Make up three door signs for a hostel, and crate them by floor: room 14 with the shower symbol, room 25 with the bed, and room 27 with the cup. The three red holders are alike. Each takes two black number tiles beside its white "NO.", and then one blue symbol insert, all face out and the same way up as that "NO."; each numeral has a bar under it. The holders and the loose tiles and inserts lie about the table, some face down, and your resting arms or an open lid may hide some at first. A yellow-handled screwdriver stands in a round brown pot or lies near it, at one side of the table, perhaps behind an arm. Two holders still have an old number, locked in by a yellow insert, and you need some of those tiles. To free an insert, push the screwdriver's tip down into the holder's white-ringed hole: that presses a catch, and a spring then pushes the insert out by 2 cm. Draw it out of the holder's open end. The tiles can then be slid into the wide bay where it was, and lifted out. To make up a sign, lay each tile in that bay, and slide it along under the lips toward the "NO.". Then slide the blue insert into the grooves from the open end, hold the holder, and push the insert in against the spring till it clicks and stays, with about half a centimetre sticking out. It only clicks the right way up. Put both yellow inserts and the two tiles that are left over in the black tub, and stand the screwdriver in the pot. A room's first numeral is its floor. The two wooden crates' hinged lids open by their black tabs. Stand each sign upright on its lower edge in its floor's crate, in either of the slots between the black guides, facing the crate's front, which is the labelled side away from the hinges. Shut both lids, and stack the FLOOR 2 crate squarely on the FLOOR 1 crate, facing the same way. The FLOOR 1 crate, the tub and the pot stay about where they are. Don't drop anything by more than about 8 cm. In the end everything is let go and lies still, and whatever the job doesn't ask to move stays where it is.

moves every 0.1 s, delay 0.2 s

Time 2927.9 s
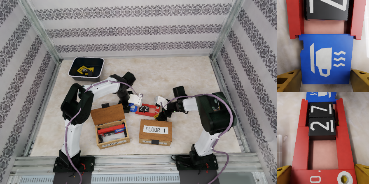C556 R519719359425565514519501598070 L482718366519598496481500402055

L512501498
L509501498
L504501499
L501501500
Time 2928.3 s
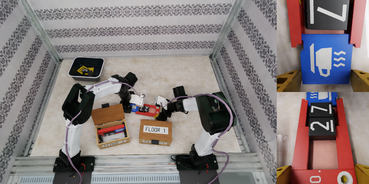C556 R519719359425565514519501598070 L484718366520598497479501402055

L501501500
hold
hold
hold
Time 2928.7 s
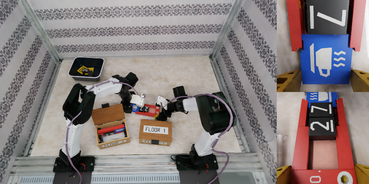C556 R519719359425565514519501598070 L485718366520598496479501402055

hold
L505501499499499501500
L509500498
L512500497
L514500496499500502500
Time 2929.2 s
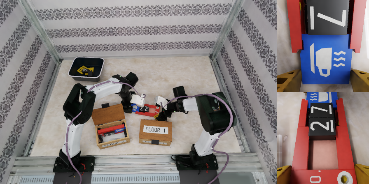C556 R519719359425565514519501598070 L486718366520598495480500402055

L510500497
L504500498
hold
hold
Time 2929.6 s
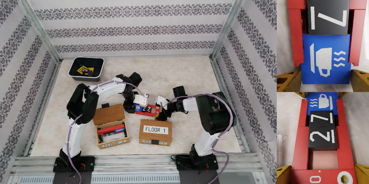C556 R519719359425565514520501598070 L489718365519598494479498402055

L501500499501499501515
L501500499501499501515
L501499499501500501511
L499495503
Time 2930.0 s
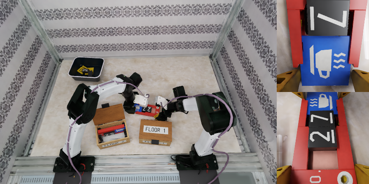C556 R519719359425565514520501598070 L490719364519598493480497402069

L498495503
L498495503
L494490505
L489484507502499500500
L481484508501499496500
L474484508501500492500
L467485509500500487500
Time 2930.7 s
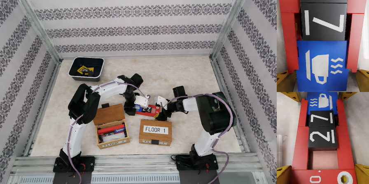C556 R519719359425565514519501598070 L489720364518598493480497402070

L471486508500502484500
L481487508501504483500
L497491503502505485460
L507494499502506487460
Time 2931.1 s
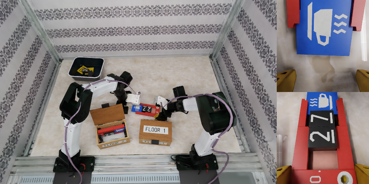C556 R519719359425565514519501598070 L477719367526596492484496401070

L511495498502505489473
L511495498502504491493
L511496498502503493500
L510498497502503495500
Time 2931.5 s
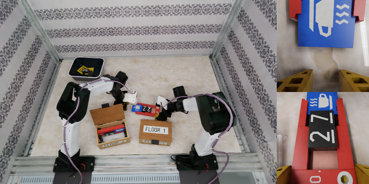C556 R519719359425565514519501598070 L477720367531595491482497402026

L511499495501503495500
L510500495500502496500
L506500495500502496500
L504500495499501497500
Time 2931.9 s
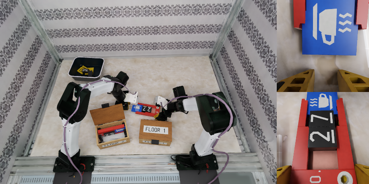C556 R519719359425565514519501598070 L480720368533594493481500402025

L503500495499501497500
L503499495499501497500
L503499495499501497500
L502499495498501497500
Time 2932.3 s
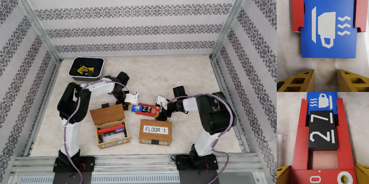C556 R519719359425565514519501598070 L480720367534594493480500402025

L501499495
L500500497
L499500498
L498500498
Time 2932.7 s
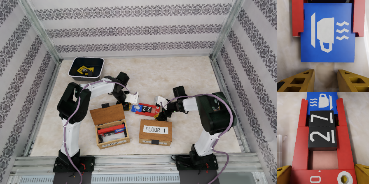C556 R519719359425565514519501598070 L482720367537593492480500402024

L498500499
L498500499
L498500499
L498500499
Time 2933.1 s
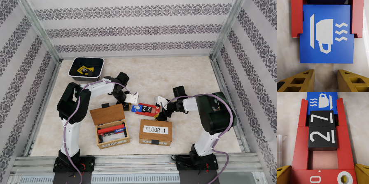C556 R519719359425565514519501598070 L482720366537592492480500402024

L498500499
L498500499
L498500499
L503501498
L509502497
L515501496
L520501495
L516501498
L516501501
L519501501
L519501501
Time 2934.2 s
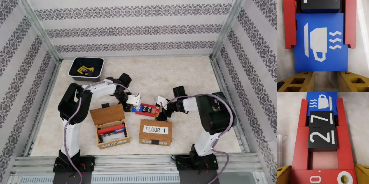C556 R519719359425565514519501598070 L484720365536593491478499402024

L521500501
L522500502
L523500503
L524500503
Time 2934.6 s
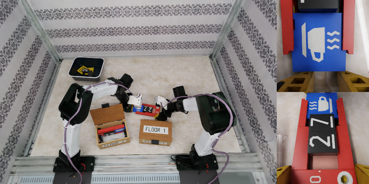C556 R519719359425565514519501598070 L486720363535593492479499402024

L525499503
L526499503501500497500
L524499503501500497500
L524499504501500496500
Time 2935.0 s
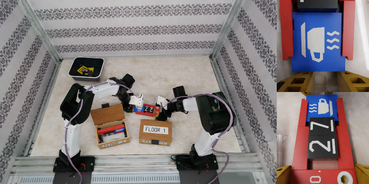C556 R519719359425565514519501598070 L487720363533594491479498402024

L523499504501500496500
L521499504501500496500
L521499505501500496500
L521499505501500495500
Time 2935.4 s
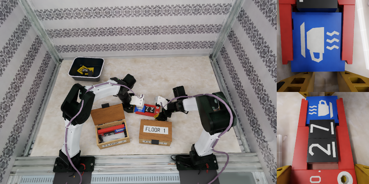C556 R519719359425565514519501598070 L488720363533594491480498402024

L518499504501500496500
L514500504501500496500
L513500504501500495500
L512500503501501495500
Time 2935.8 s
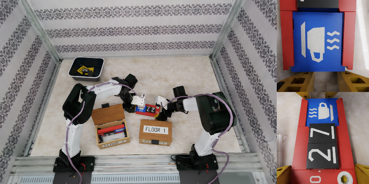C556 R520719359425565515520501598070 L489720363532594491480497402024

L511500502501501496500
L511499503502501496500
L511499502502501496500
L511500502502501495500
L511500503502501495500
L511500502502501496500
L511500502502501496500
L511500502502501496500
L511500502502501495500
L500496506502500496500
L490493509501500496500
L490493508502500496500
L483489509501500496500
L478486509502501497500
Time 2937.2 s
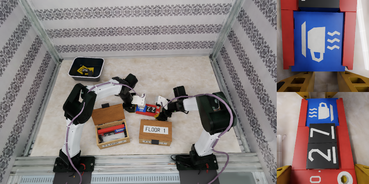C556 R520719359425565515520501598070 L489720363533594490480497402024

L474484509502501497500
L471483508503501499500
L471474507503500500500
L472467505503500501500
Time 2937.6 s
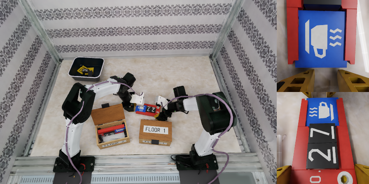C556 R520719359425565515520501598070 L488719365536593489480497402024

L475471501
L478477501
L480482502
L481484503
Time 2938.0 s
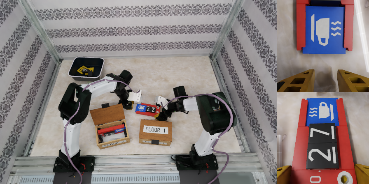C556 R520719359425565515520501598070 L486715366537592490480498402024

L482484504503500501500
L482484504503500501500
L484486504
L489492501
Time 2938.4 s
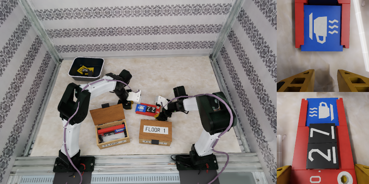C556 R520719359425565515520501598070 L485714366537592490479498402024

L493500498
L496505498
L497505499
L497505500
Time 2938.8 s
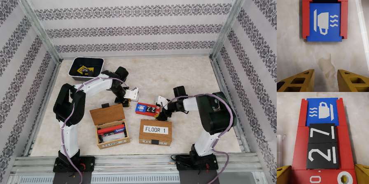C556 R520719359425565515520501598070 L482709367538592492479500402024

L497505500
L498505500
L498505499
L499504499
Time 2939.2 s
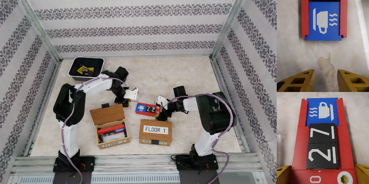C556 R520719359425565515520501598070 L481709367537592493479501402024

L499504499
L500503500
L501502500
hold
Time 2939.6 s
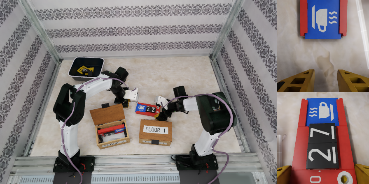C556 R520719359425565515520501598070 L481710366536593492479500402024

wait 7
L501497501497495499520
L501493501495489498520
L502485503492482496511
L502477505490477493500
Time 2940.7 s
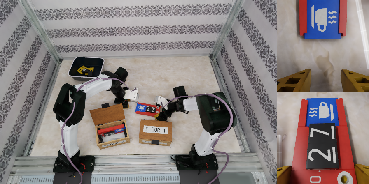C556 R520719359425565515520501598070 L481710366536593492481499402038

R503494499496502499490 L503468508489475491500
R505487499492503498490 L504460510489474489500
R505474507492508496490 L506452510490474488500
R505462515493513494490 L507449509490474487500
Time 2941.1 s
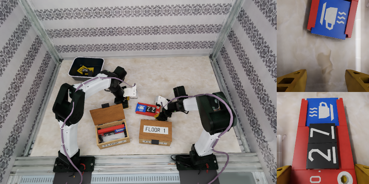C556 R520719359425565514520501598070 L480708368540591492504490401044

R504457520495521494490 L506447508489475487500
R501456523497527496490 L506445508489475486500
R495454520499529501490 L506445508488475486500
R490451521502530505490 L505446507487476486500
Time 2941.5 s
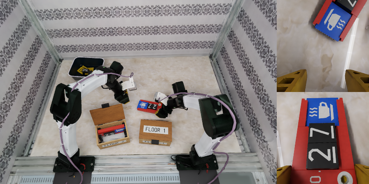C556 R523715362436575519531502595070 L480701372547588494524481405044

R488449521505531510490 L506445507487476486500
R487448522507532513490 L505445507487477486500
R485449522510532517490 L505445505486477486500
R485451521511531519490 L504443505486478485500
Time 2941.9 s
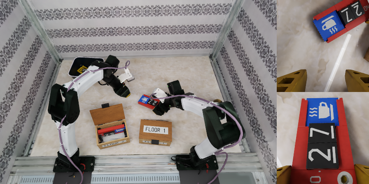C556 R522709365449579534555500583070 L480692375555583497544468416044

R484451521512530522490 L504443505486478485500
R483448522514529524490 L504442505485479485500
R481446523515527526490 L504442506485479485500
R481444522516526528490 L504441507485479485500
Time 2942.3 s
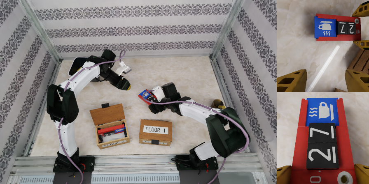C556 R519705366459576551578500563070 L481682379563577499559451436044

R482443522517525530490 L510446509485480484500
R482443521517525532490 L516450512486481484500
R482442520517524533490 L524467510488485485500
R482440520518523535490 L529484509490488486500
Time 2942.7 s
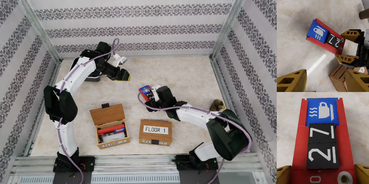C556 R515702367464568564590506543070 L482669383571570504565438456044

R483440519518522536490 L529501505493493490500
R485442518517520536490 L529509500495499493500
R487447517515516532490 L524506498498502495500
R488448516515515532490 L517501501500502495500
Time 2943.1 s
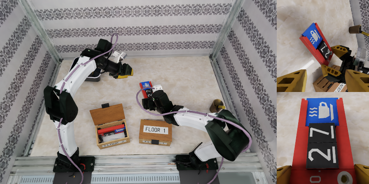C556 R512698369468558575595517528070 L486668384574566507565431469044

R487451515514515533490 L511498502501501495500
R485454513514515535490 L509497502501501496500
R485457512513515536490 L508497501501502496500
R489460511512512531490 L508496501501502496500
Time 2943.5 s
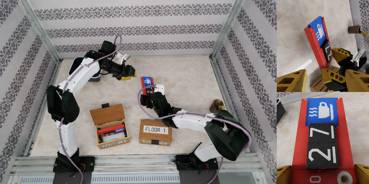C556 R510693371470546583593532515070 L489670384575566506564430470044

R489461510511510529490 L508496500501502496500
R489463509511508528490 L508496500501502496500
R488466508510506524490 L506498500501502497500
R489469506509504521490 L504499499
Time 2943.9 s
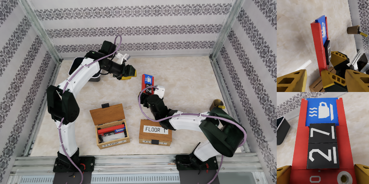C556 R508691372474537589588548506070 L490669384576564506563429469044

R489470506508502519490
R490469506508501518490
R491471506507501516490 L499502499
R492471506507500515490 L499502499
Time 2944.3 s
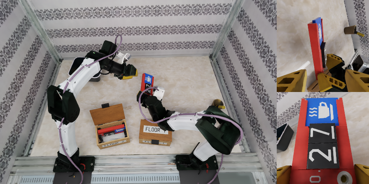C556 R506691372475535590585553503070 L491668384578563506561428468044

R492471506507500514490
R492471506507499514490
R492471506507499513490
R492472505507499512490
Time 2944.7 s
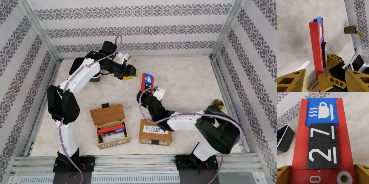C556 R506690372475534591583555502070 L491669384578563505561427468044

R493475505506499510490
R494479504505499508490
R495483503504499506490
R496486502503498504490
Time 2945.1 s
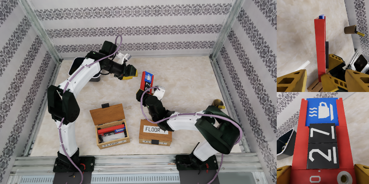C556 R505687373474529592579561504070 L491669384578563505561427468044

R497489501502498503490
R497491501
R498493501
R499495501
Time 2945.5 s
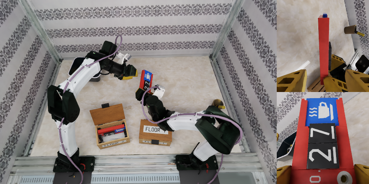C556 R504685373471526592577563506070 L491669384578563505561427468044

hold
hold
R502502500
R501502500
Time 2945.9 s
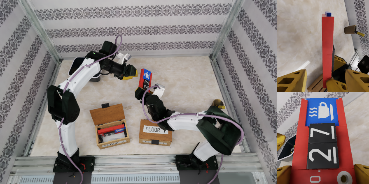C556 R503683373470525592576564507070 L491669384578563505561427468044

R501502500
R501502500
R501502500
R501502500
R501502500
R501502500
L506503502500499500500
L512505503501498500500
R500502499 L517509502
L518511502
L515510505502498501500
R500502499 L511508507502498501500
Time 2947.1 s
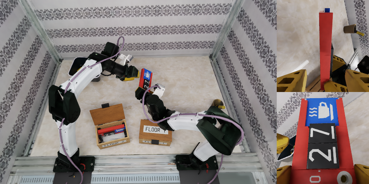C556 R504683373471525592576564507070 L495670383578563504561427469044

L507505509502498501500
L506506509502498501500
L507507508503498501500
L508506507503499501500
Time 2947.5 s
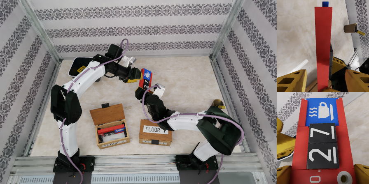C556 R504683373471525592576564507070 L498673382577563503561427470044

L509508506
L507508506
L504507507
L502505508
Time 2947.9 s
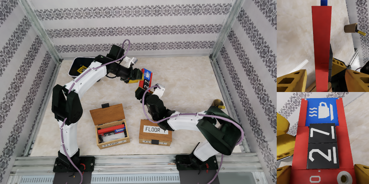C556 R504683373471525592576564507070 L499674382577563503561427469044

L502505508
L502505508
L501505508
L501504506
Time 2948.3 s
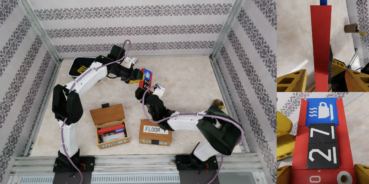C556 R504683373471525592576564507070 L500674382577563503561427469044

L501502504
L501500502
hold
hold
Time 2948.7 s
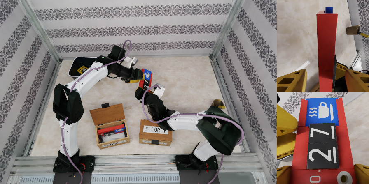C556 R504683373471525592577564507070 L500675383577564505562428469044

hold
L500500499499500500464
L500500499499500500464
L500500499499500500482
